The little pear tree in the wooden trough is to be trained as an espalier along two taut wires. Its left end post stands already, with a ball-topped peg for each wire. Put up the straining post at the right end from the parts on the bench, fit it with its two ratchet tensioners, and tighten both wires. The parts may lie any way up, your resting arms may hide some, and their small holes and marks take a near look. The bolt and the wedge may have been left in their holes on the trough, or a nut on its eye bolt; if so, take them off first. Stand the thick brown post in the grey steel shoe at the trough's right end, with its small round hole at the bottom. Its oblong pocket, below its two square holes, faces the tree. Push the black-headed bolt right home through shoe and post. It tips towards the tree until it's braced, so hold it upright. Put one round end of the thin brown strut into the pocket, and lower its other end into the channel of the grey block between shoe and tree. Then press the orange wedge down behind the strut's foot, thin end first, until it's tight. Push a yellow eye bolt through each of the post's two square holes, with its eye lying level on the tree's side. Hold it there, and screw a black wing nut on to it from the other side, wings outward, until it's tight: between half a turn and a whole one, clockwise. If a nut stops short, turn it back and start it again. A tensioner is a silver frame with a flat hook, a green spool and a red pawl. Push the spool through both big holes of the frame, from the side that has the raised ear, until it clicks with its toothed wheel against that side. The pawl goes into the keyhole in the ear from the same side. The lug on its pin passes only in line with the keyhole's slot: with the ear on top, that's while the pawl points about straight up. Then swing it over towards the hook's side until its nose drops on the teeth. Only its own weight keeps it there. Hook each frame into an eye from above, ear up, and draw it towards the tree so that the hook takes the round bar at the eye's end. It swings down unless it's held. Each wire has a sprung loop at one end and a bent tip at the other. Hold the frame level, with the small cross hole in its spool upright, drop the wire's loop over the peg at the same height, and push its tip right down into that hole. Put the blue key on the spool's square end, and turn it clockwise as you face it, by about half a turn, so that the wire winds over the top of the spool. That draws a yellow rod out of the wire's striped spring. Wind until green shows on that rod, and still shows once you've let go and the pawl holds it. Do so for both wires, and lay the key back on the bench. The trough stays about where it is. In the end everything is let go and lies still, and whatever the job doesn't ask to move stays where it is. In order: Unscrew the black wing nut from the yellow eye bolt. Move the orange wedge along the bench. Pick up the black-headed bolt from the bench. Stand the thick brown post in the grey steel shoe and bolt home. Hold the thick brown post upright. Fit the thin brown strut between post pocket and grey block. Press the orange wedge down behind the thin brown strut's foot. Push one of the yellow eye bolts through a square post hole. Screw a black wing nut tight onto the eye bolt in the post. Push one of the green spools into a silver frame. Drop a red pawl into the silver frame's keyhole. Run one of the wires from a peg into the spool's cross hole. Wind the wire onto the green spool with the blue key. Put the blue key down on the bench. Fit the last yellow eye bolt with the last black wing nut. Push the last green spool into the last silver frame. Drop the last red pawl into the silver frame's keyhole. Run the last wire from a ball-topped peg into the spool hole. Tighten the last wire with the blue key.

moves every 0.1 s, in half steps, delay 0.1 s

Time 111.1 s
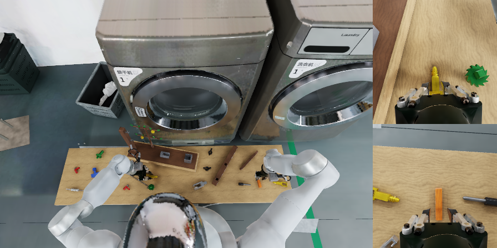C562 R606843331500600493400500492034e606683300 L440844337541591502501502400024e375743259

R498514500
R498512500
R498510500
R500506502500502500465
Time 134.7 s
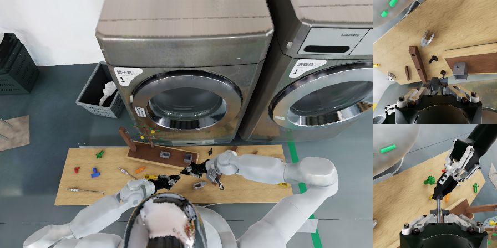C562 R487792329428569506441434547013e611688294 L483793323563566541427533559017e362732241

hold
hold
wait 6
R514490501 L504488526504492504490
R528480500500502498500 L510476555505484510490
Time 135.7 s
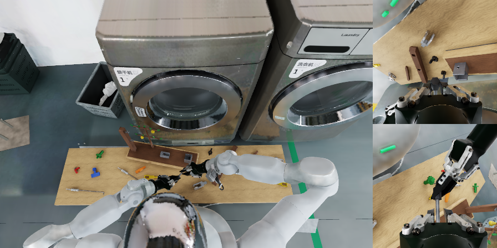C562 R488791329428569506441434546018e612688293 L482793325560567543424531557017e364734243

R528482502 L518466553506488506490
R538498505501502492500 L520482553505484508490e537536553
R551510509501502486500 L518502561507476515490e552544564
R557526516503504480508 L525526548507480513490
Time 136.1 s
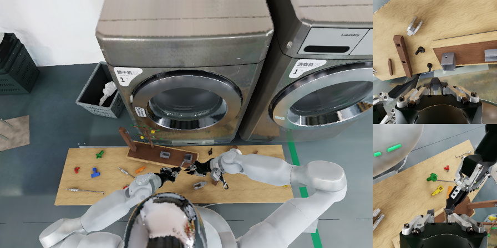C562 R494789330431572507439437547019e614685290 L485790336550569552416523549017e371742249

R557540518504504476508 L524546532505482512490
R545538513501502480506 L515548521501484510490
R545540517503504480508e498508504 L515550511502486506490e532518526
R551546521504504476507e496510506 L507560511503486508490e528514526
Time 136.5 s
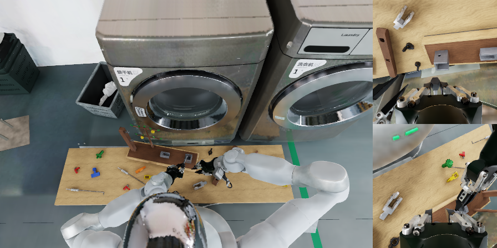C562 R506797334445583511430447547028e615684289 L489798343535571561408515536017e384753255

R549544519504504476505 L512564505503488510490
R549544523504504476507 L510560501501488508490
R551548517504504476506 L508558495500490506490
R553548520504504476500 L504554496502492506490
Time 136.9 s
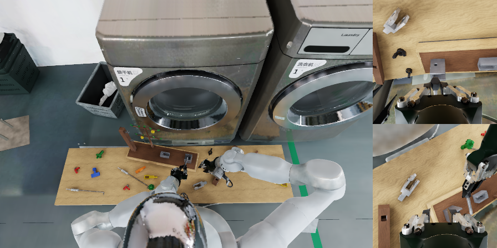C562 R516805338458590515424457548036e613685292 L491809343527571565405509529017e390756257

R551550515502504476507 L504548494502494504490
R553550520504504476506 L505544492500494504490
R551548517504502476500 L502540494500496504490
R553548518502502476500 L504538494500496504490
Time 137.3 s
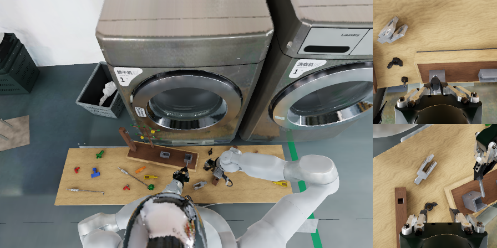C562 R528815342477596518419471550043e609686297 L492819342521571567403505525017e395760255

R553550520504504474500 L502538494500496504490
R553548520504504474500e476524524 L505536492502496502490
R549548515502502476500e476526522 L503534492
R545542521503504480500 L505530492500498502490
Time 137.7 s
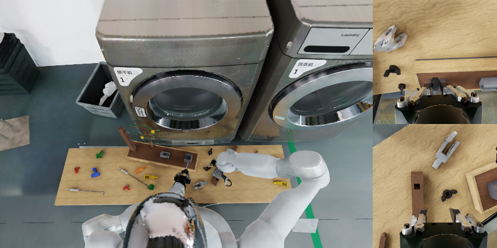C562 R540825346495598521416485552043e604689302 L493826341518571568403503522017e398762254

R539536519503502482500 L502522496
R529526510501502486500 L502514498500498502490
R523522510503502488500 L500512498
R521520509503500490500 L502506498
